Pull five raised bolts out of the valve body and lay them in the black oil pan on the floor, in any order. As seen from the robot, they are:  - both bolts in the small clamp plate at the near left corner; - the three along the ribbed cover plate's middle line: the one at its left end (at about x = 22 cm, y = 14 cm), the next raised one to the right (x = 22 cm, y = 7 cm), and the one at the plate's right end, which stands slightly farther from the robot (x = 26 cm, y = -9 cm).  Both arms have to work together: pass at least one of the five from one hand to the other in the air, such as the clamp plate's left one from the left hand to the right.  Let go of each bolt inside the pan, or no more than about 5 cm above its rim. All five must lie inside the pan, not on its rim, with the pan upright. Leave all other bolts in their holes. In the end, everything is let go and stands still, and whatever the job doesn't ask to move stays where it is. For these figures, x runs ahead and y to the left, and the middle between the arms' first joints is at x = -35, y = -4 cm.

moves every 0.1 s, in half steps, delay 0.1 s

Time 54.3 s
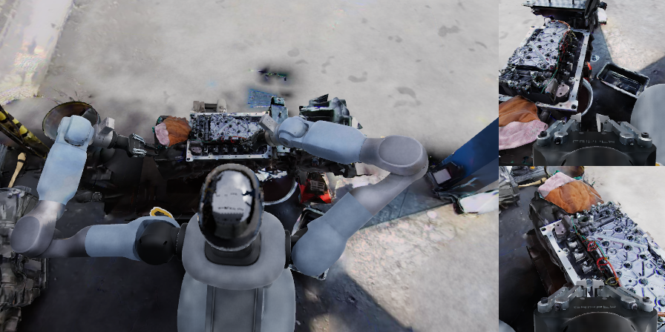C563 R500769408442575532547498588010e608670340 L414761401571569514519501402023e354717300

R571588419498498502492
R571596436e567582444
R573606441496500504492e563592442
R571608444497500506492
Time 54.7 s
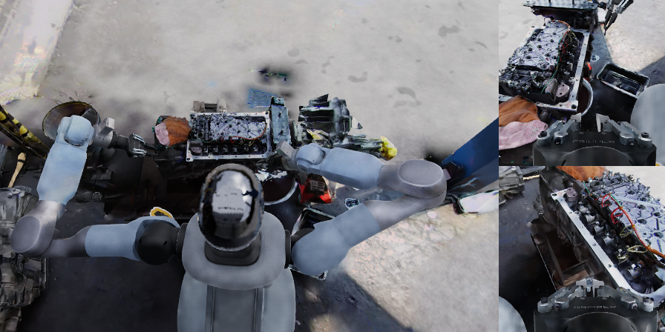C563 R513785396441574532546498589010e620681329 L414761401571569514519501402023e354717300

R573608445
R576608449
R576606451e529566443
R578608451498504498492e525564446
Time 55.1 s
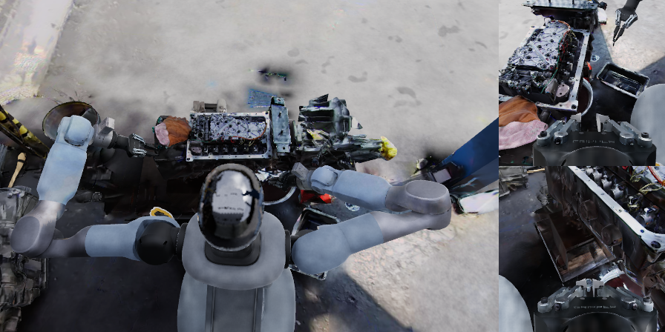C563 R528806386439573531545499589010e628693319 L414761401571569514519501402023e354717300

R580608453498506496492
R580608451495504492492
R582608451495506490492
R582608451495508488492e505536488
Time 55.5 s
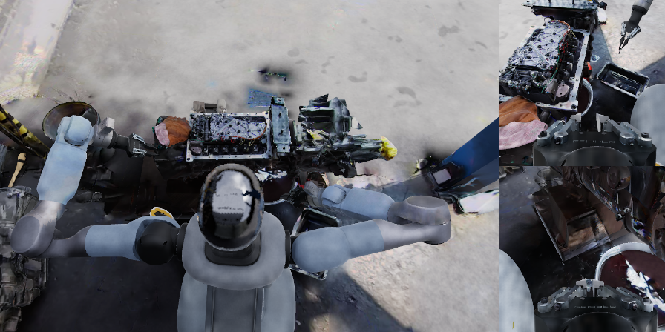C563 R543827376442575532546498589010e631702313 L414761401571569514519501402023e354717300

R582610449493508487492e503538494
R580608453495508486492
R580608451495508484492
R580610447492508483492
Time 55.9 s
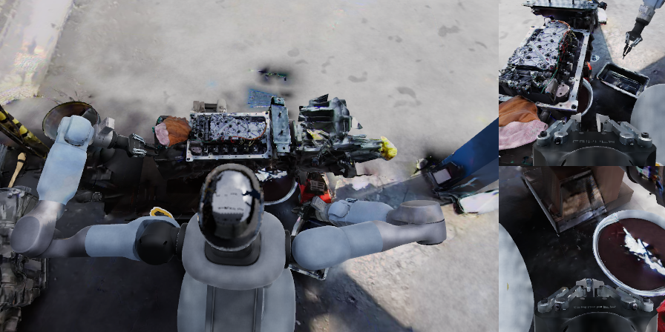C563 R561851366452582532552496586010e631710315 L414761401571569514519501402023e354717300

R581610445490510479492e494544521
R582608447490512477492e493552517
R580606449492512477492
R578606449490510475492
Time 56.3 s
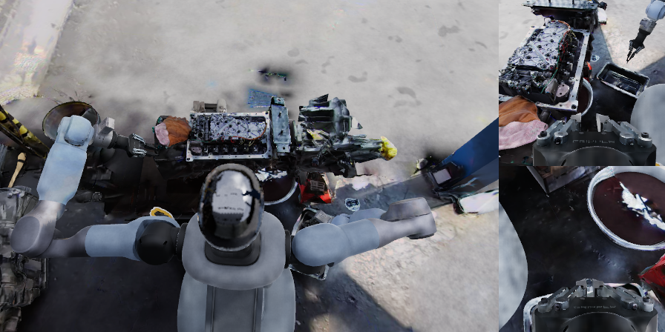C563 R575870357466589531557494582010e629718320 L414761401571569514519501402023e354717300

R580606449490512475492
R580606449492512475492e479574512
R574612451490512473492e474586506
R568616456490514473492
